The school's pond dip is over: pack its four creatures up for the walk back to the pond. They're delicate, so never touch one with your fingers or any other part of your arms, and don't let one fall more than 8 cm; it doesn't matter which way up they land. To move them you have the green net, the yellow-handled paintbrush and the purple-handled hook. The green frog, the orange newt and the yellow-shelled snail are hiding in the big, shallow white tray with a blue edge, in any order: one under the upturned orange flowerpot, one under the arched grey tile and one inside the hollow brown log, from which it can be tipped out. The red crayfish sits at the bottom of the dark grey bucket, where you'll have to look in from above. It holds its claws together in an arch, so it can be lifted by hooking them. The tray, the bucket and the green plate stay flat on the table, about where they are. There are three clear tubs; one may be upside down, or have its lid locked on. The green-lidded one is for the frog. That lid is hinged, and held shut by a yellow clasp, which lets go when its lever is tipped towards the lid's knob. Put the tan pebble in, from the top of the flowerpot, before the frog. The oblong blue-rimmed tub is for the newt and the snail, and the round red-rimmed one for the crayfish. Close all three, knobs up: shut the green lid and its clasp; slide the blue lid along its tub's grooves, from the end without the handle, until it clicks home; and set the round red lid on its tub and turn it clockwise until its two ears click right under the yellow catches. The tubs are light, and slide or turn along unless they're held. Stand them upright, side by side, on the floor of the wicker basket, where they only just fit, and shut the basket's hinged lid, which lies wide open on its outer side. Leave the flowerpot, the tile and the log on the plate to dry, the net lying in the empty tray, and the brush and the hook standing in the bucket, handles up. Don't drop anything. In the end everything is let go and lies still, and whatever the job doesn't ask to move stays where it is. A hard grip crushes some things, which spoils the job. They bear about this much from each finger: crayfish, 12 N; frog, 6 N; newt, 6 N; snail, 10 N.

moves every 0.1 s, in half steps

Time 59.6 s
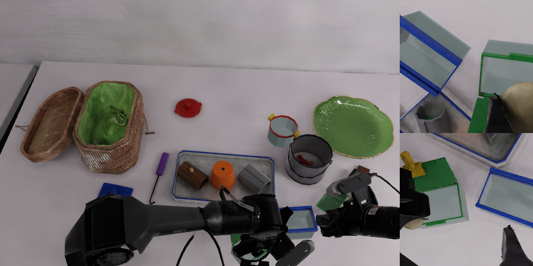C552 R564695344460581543587519546025 L534709337515596523421525444043

L495538518
L497532516498500502490
L495532514
L495530512498498504490
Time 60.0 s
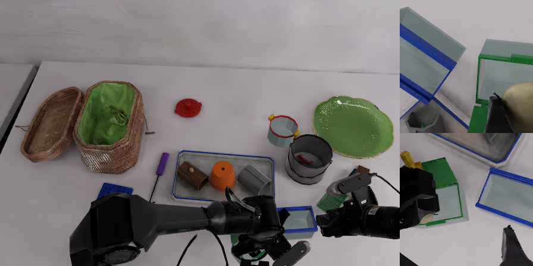C552 R564695344460581543587519546025 L533715339513597522420524444043

L497524510
L497520508
L497518508
L497516508
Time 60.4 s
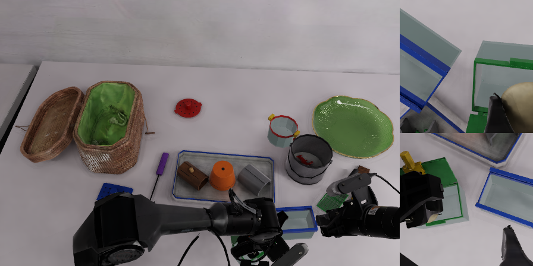C552 R564695344460581543587519546025 L533719340512597522420522444043

L497516508498498502490
L497512508
L499508508
L498502506
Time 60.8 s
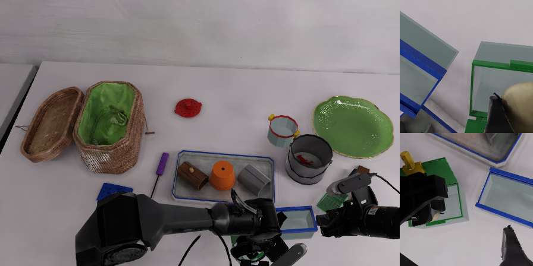C552 R564695344460581543587519546025 L532721340511597521420521444043

L498500506
L498498506
L498498506
L498498504
hold
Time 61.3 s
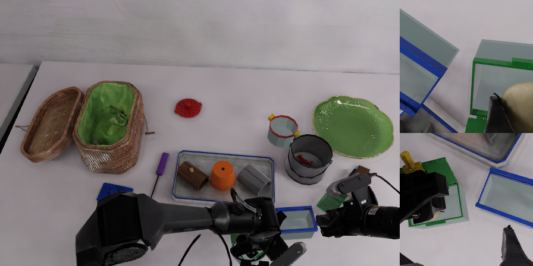C552 R564695344460581543587519546025 L532721341511597521420521443043

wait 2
L495518508498500502490
L489538519496502506490
L491552517493502511490
L495558508491502513490
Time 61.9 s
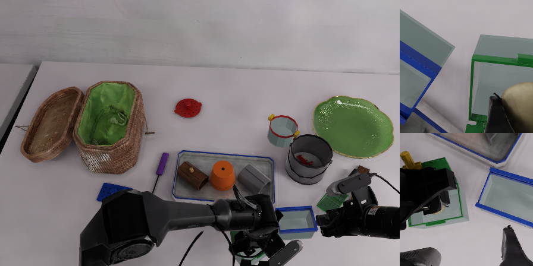C552 R564695344460581543587519546025 L531726343507598518420517443043

L498554500491500513490
L502550498493500511490
L504532500496500506490
L506514502
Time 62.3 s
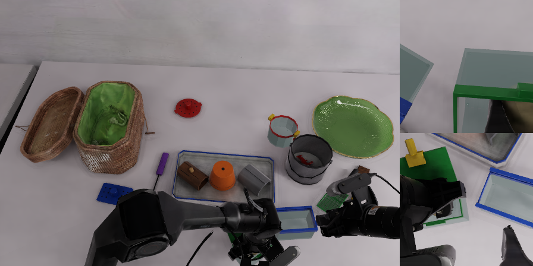C552 R564695344460581543587519546025 L530734343501599514419509442043

L506500504500500498514
L506496504500500498511
L506496502500500498510
L504496500
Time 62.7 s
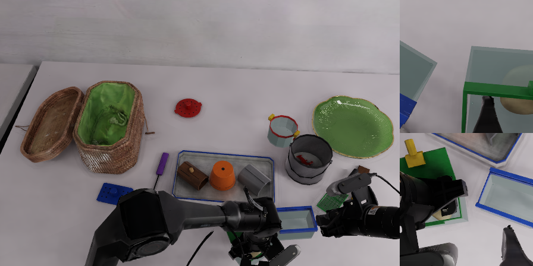C552 R564695344460581543587519546025 L530734343501599514419509442053

hold
hold
L502470498506502494500
L500440498509502487500
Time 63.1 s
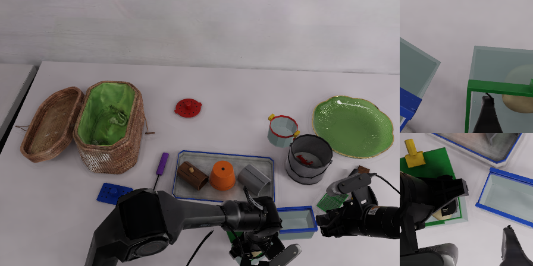C552 R564695344460581543587519546025 L531732343503599515419511442053

L500436496511502487500
L496428494509502489500
L494426494509500491500
L491416493507500491500
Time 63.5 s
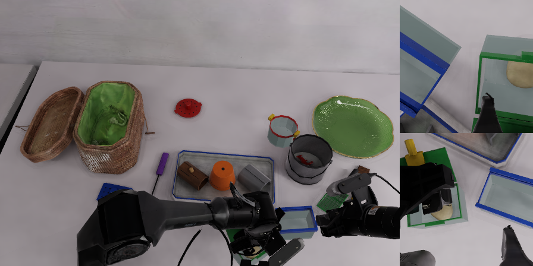C552 R564695344460581543587519546025 L532720343512597519420521444053

L496434494506500494500
L488432495503490490500
L477428492499482486500
L478442494499484488500
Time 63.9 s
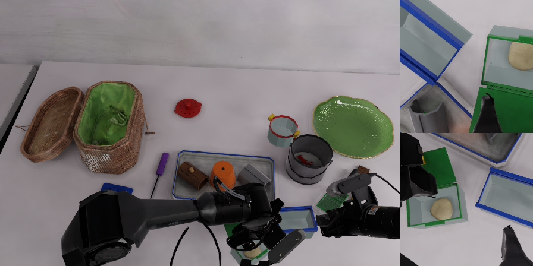C552 R564695344460581543587519546025 L531709342517596522424527441053

L468458494497476484500
L460474497493470480500
L452484497490462477495
L452486499490460473495
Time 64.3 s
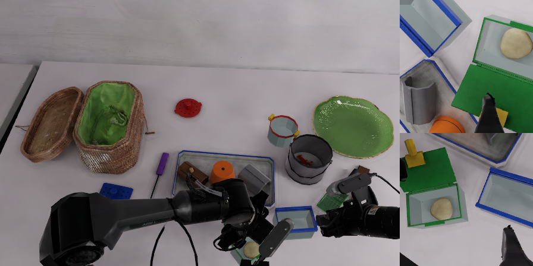C552 R564695344460581543587519546025 L524704342523595522437532429051

R481508521502494498509 L460488499492464474500
R461518541504488496509 L466490498492468476500
R446524558506486496505 L470492498492472478500
R459518551508490495500 L478494500495478484500
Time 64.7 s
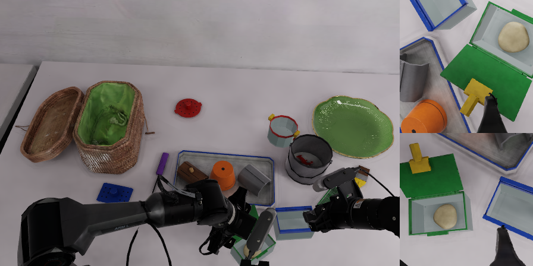C552 R559698349458582540584519551034 L519702341531592523454536419049

R458516553510490495510 L478494500495480484500
R452516557510488493510 L476494500495478484500
R442518566510484493505 L472492500495474482500
R456512553510488495500 L480494499495480486500
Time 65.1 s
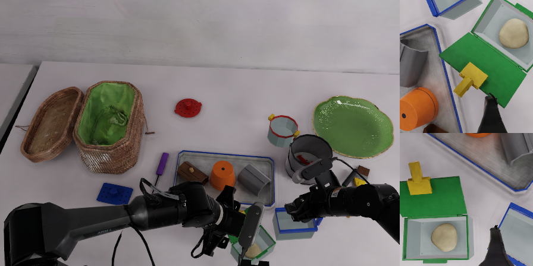C552 R551703357458583538581516556043 L515701341535590525466537413049

R456512553510488495509 L480494499495480484495
R448514556510486495509 L476494500497478484495
R438516564512482493506 L472494498495474480500
R453510551510486495500 L478494500495480484500
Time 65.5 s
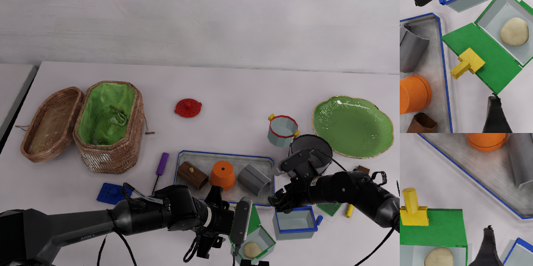C552 R544707365458583536578512562052 L511700341539588526479536409045

R451512551510486495510 L478494502497480484500
R446514554510484495509 L476492504497480484500
R436518563510482495505 L470492502495476482500
R451510547510486497500 L478494504497480486500
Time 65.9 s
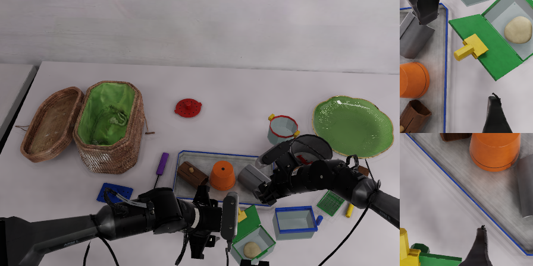C552 R536711373458584535573508568061 L507699341543585529492535407045

R449510548510486497510 L478494502497480486500
R443512552510486497509 L476494502497478484500
R434516563510484497505 L470492502497476482500
R449510548508486497500 L478494504497482486500
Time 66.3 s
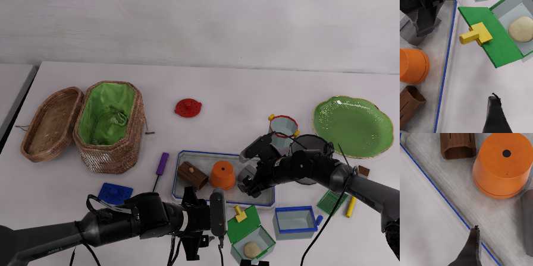C552 R528715381458584534569505573070 L503698340546583531505533406045

R449510548508486497510 L478494504497482486494
R443512550508484495510 L474494504497478484494
R434518559508482495505 L470492502497474482500
R451512540508484495500 L478494504497480486500
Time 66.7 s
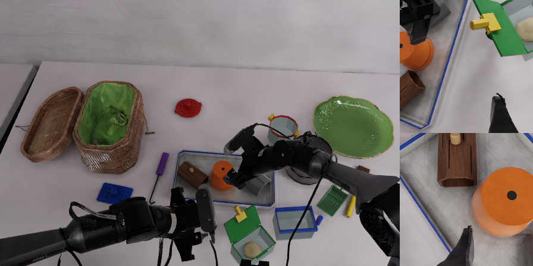C552 R520719390457584533564503577080 L499696340549580535519530406039

R473506518506488496500 L472492504497478482500
R488498503504492498500 L464490500494472478500
R492494499504494498500 L456490499494464474500
R492492499 L452488501492462472500
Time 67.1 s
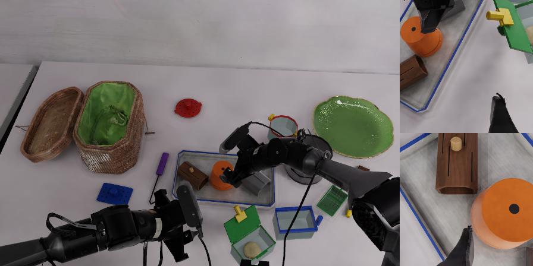C552 R519720391457584533562502578080 L494694340552575541537523410039

R492494499 L450490501492460472495
R494494498 L448492502490462475495
R498496498 L462498501493472484500
L466498502495476486500
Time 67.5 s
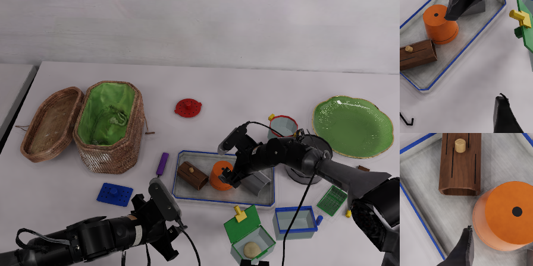C552 R518720391457584533561500579080 L487691340555569548556513418035

L470498502495478486500
L468498502495476486500
L474500502497482490500
L476500504499484492500
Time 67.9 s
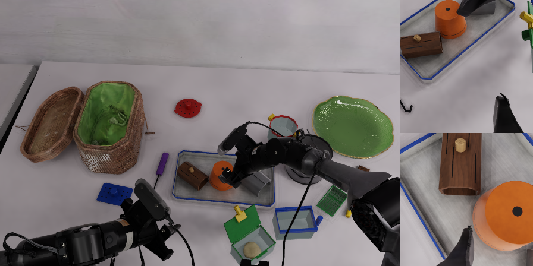C552 R518720391457584533561500580080 L484690340554566551565506424035

L478500506499484492500
L478500506497484492500
L476500506497482492500
L476500506499484492500
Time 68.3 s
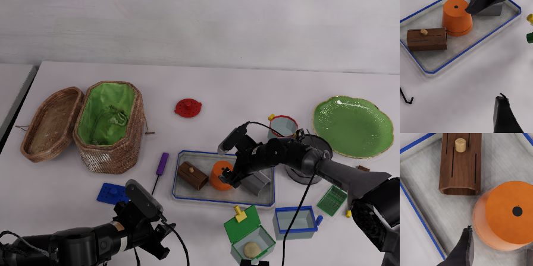C552 R518720391457584533561500580080 L481690340554565554570501429035

L482502507500488494500
L489502509502492498500
L494502506
L494502504
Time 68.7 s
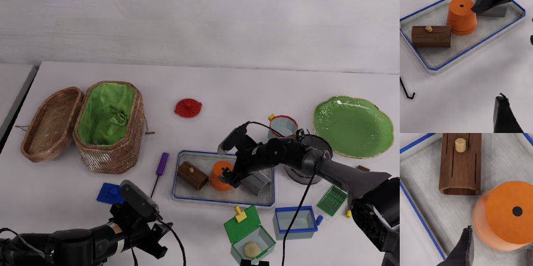C552 R518720391457584533561500580080 L480689340553564555573499431035

L494502506
L496502506
L496502504
hold
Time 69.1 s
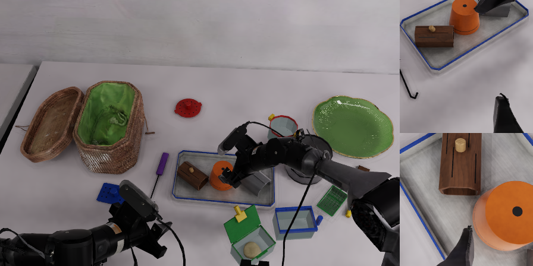C552 R518720391457584533561500580080 L479690340553564556573500432035

hold
hold
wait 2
R491516509
R485530515
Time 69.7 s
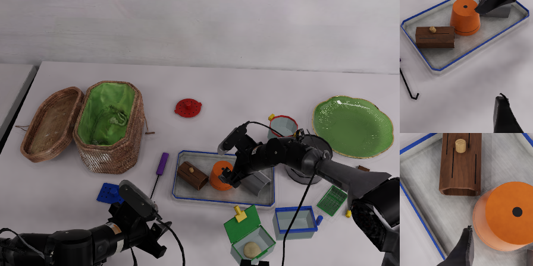C552 R517720391457584533560500580080 L479690341553564556573500432035

R479538519
R483536517
R485532515
R485528513
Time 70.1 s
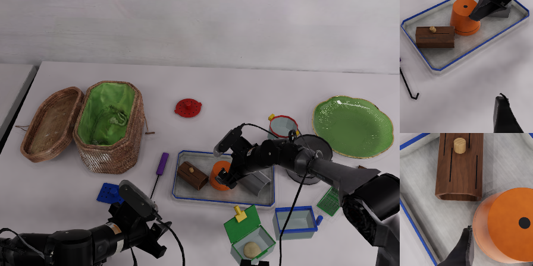C552 R515724393457584532560500580080 L479690341553564556573500432035

R485526513500504502500
R487526513
R489524513
R489524513
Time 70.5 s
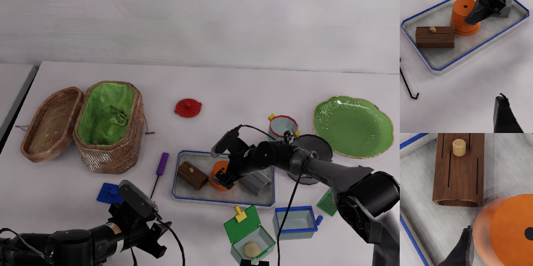C552 R514727394457584533560500580080 L479690341553564556573500432035

R491520511
R491518509
R493518509
R493514509
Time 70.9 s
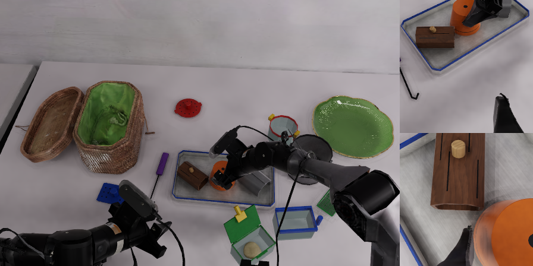C552 R513728395457584533561500580080 L479690341553564556573500432035

R494512506
R496510506500502502485
R496510504500502502485
R496512506500502500492
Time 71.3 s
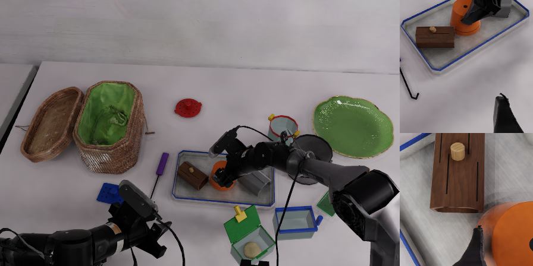C552 R513729395457584533561500579066 L479690341553564556573500432035

R498510504
R498506502
hold
R500500502500500500460
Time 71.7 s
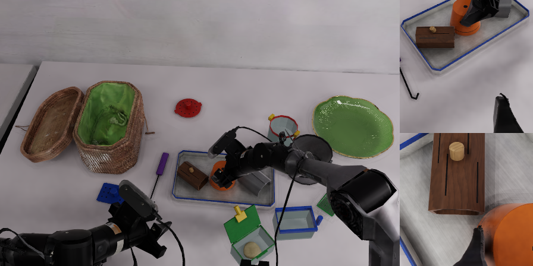C552 R512730396457584533561501579064 L479690341553564556573500432035

R500500500500500500460
R502500500500500500460
R502500500500500500460
R502500500500500500460
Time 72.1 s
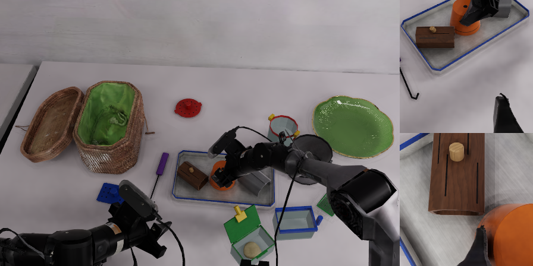C552 R512730396457584533561501579062 L479690341553564556573500432035

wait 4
R510470499
R518440499
R528410500500504500490
R537388507502508500490
R554378520502520502490
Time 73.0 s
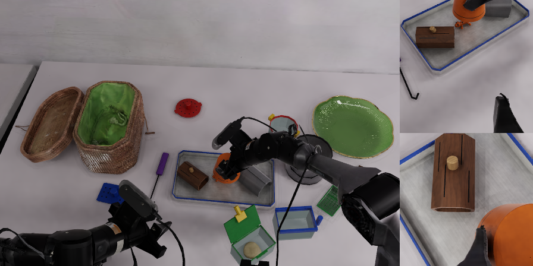C552 R516718396458584534563500578062 L479690341552564556573500432035

R566376528500530500490
R576398531500532500490
R580422533500530500490
R580440533500528500490
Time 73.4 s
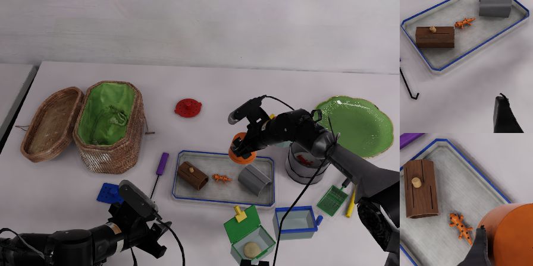C552 R526704402464584540574500567062 L479690341552564556573500432035

R558460520498520500490
R560468522500518500490
R568472527500518500490
R581470535502520500490
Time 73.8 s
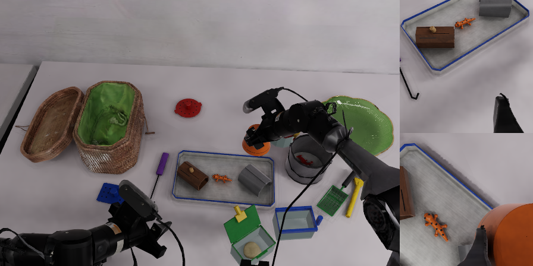C552 R536701407468585543581501559062 L479690341552564556573500432035

R562472526502514500490
R562478526502514500490
R568484527500514500490
R581486535500518500490
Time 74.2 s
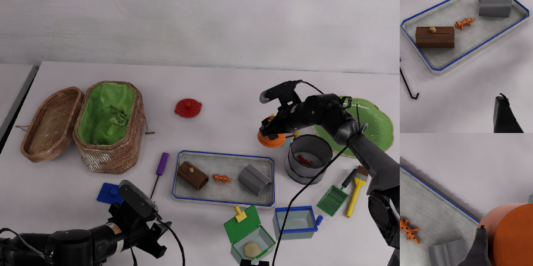C552 R546698412472584546586500551062 L479690341552564556573500432035

R560490526500512500490
R558494526500512500490
R564498528498514500490
R577500535498516500490
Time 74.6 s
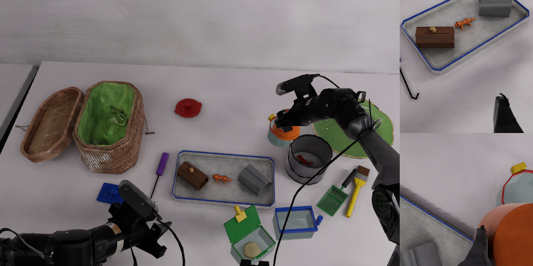C552 R557698417477584549590499544062 L479690341552564556573500432035

R558498524498512502490
R558498524498512502490
R562498528498514502490
R577496535498516502490
